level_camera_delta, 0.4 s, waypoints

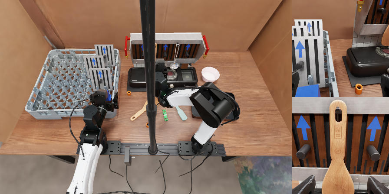R 52 642 596, -2 4 100, 100 -1 2, 53. L -198 685 441, 19 8 98, 98 -2 -19, 88. Camera 880, 0 86 52, 100 1 0

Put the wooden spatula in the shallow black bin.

R491490558503502499499
